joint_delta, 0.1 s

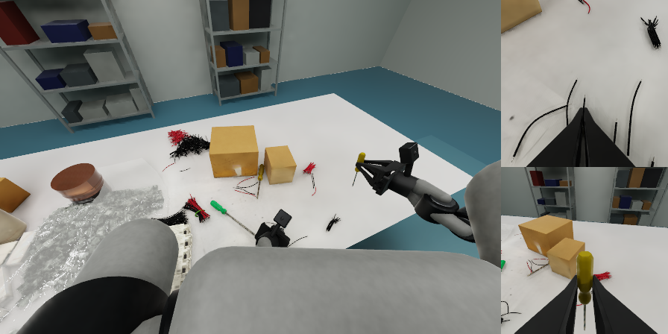R joints -22 98 -61 -117 61 -43 -14, 446 -277 246, 80 57 -18, 58 -81 0, 17. L joints 35 33 -38 -132 -12 33 0, 332 -51 13, 61 -52 -60, -64 -77 0, 2. Torso joints 670. Base. Camera 61 58 631, 69 1 -73, 2 -100 1

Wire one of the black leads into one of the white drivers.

R500500500500500500500483 L509531499445509527500498 B500500500
